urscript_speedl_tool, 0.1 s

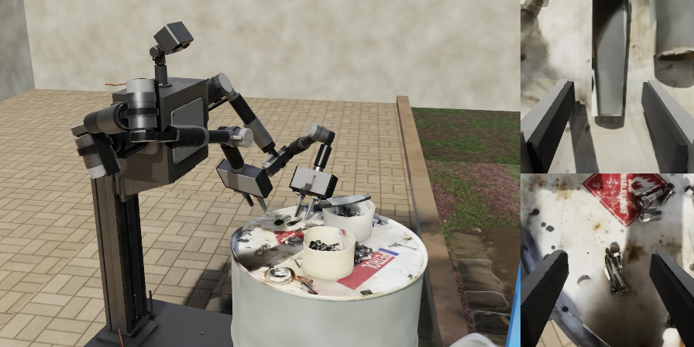R -9 703 1646, 31 87 39, 79 0 -61, 43. L 144 838 1874, -35 82 -45, -79 0 62, 35. Camera 856, 0 34 94, 100 0 0

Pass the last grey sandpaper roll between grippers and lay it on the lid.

speedl(in_tool([0.000, 0.000, 0.000, 0.00, 0.00, 0.00]), a=5) # right
rq_move(119) # right
speedl(in_tool([-0.004, -0.013, -0.112, 0.02, -0.01, 0.02]), a=5) # left
rq_move(151) # left
